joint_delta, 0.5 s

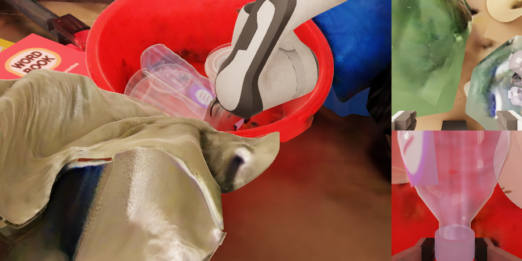R joints -36 53 4 -113 -7 173 29, 502 -748 54, 11 -2 -99, -21 -98 0, 34. L joints 1 -39 1 -158 -1 121 45, 337 454 464, 4 -2 -100, 2 -100 3, 77. Camera 153 -4 781, 38 -63 -68, -85 -53 1

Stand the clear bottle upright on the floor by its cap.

R507504495507500500500495 L500500500500500500500501
